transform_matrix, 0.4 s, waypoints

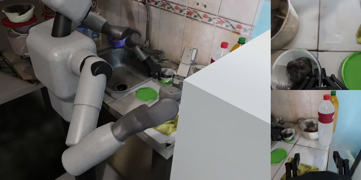R 252 -442 467, 90 35 -27, 36 -93 -2, 72. L 472 -118 220, 25 -61 -75, -97 -14 -21, 6. Camera -392 -858 949, 55 60 -58, 74 -67 0
right matrix: 0.259 0.360 0.896 0.252 0.076 -0.933 0.352 -0.442 0.963 -0.023 -0.269 0.467; gripper: 0.072
left matrix: -0.019 -0.967 0.254 0.472 -0.779 -0.145 -0.610 -0.118 0.627 -0.210 -0.750 0.220; gripper: 0.006

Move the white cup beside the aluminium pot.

left matrix: -0.018 -0.967 0.254 0.475 -0.778 -0.146 -0.611 -0.118 0.628 -0.208 -0.750 0.216; gripper: 0.000
